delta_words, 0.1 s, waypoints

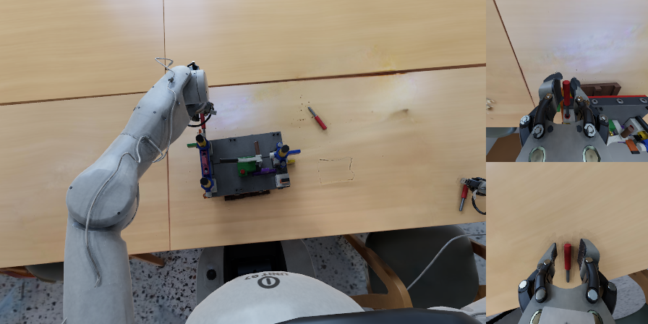R 803 890 111, 13 93 35, 94 0 -34, 41. L -140 800 338, -2 99 17, 99 -1 13, 14. Camera 909, 0 98 21, 100 0 0

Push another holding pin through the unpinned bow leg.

R down 1 tipaway 0 close 41 L right 0 tipaway 1 tipleft 1 close 14
